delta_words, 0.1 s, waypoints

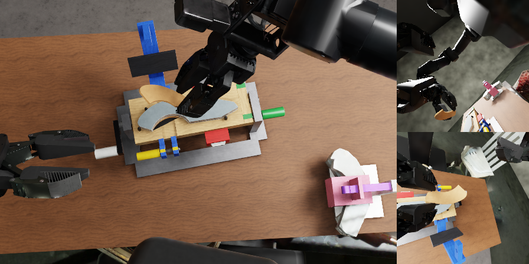R -28 816 225, -58 76 -31, -7 33 94, 27. L -156 679 98, 100 0 6, -4 71 71, 50. Camera 1266, 0 98 20, 100 0 0

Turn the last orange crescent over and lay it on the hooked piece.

R left 1 down 30 near 6 tipaway 4 ccw 6 tipright 9 close 6 L right 0 tipaway 0 close 1
